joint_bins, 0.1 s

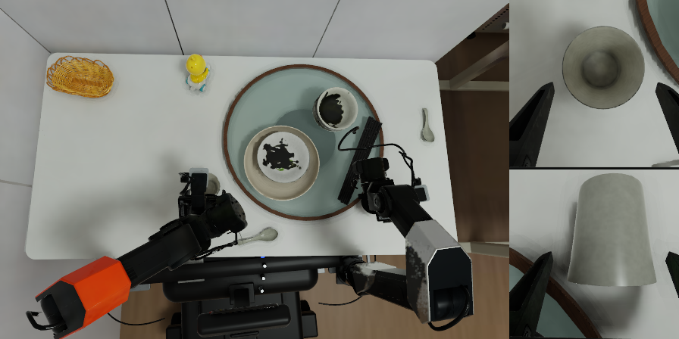R joints 8 95 -46 40 -35 88, 211 -399 39, 10 -57 -82, -99 -15 -1, 87. L joints -62 102 -74 44 29 -55, 219 90 107, 56 1 -83, 0 -100 -1, 81. Camera 150 7 853, 17 -5 -98, -1 -100 5

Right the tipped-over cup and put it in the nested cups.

126 128 130 124 128 126 252 127 128 127 130 128 127 233
